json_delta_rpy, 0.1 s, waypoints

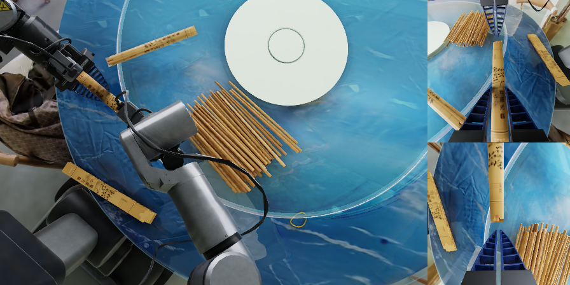R 349 -53 90, 0 21 -98, 100 -1 0, 6. L 348 150 83, -1 -77 -64, -100 1 0, 28. Camera 337 -236 914, 11 9 -99, 62 -79 0

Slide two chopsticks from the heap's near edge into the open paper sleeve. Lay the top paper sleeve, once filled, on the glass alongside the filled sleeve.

{"right": {"position": {"x": -1.7, "y": -42.9, "z": 16.4}, "rotation": {"roll": 3.9, "pitch": 0.0, "yaw": -3.0}, "grip": 0.27}, "left": {"position": {"x": -0.5, "y": -1.3, "z": -0.4}, "rotation": {"roll": 0.0, "pitch": 0.1, "yaw": 0.4}, "grip": 0.21}}
